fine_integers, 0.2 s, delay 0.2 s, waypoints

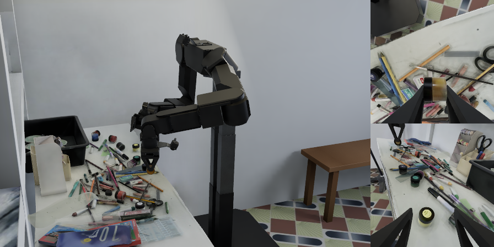R 443 9 84, 53 82 -20, 84 -50 20, 59. L 485 425 99, -3 -8 -100, 28 96 -8, 29. Base. Camera 832 1853 806, -30 -89 -34, -95 32 0
44259,932,8442,-17471,-11924,-15906,5883,48495,42547,9851,-4384,-30871,1280,2911,0,0,0

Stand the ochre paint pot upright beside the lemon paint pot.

44888,296,9442,-15866,-12324,-16702,5988,49424,39064,12851,-3606,-31213,2904,1849,-12,58,0
